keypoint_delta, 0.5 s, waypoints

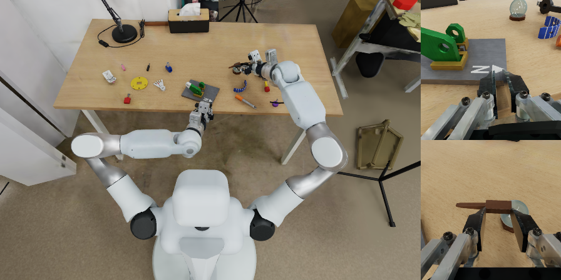R 150 792 846, -51 51 69, 82 6 57, 31. L 4 858 666, 26 33 90, 96 0 -28, 9. Camera 877, 1 88 48, 100 -1 0

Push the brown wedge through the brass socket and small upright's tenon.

R461514518481502465449500466 L500502500495502501504502498
